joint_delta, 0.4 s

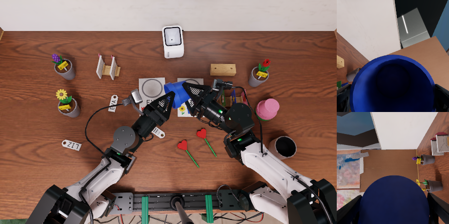R joints 24 75 30 45 -26 91, 329 -25 273, 64 77 -1, -2 0 -100, 65. L joints -32 74 20 62 10 -74, 307 26 273, 74 -66 13, -30 -15 94, 82. Camera 32 51 926, 33 -3 -94, -2 -100 3

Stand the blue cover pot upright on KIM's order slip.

R500500500500500500522 L498500500499499500459
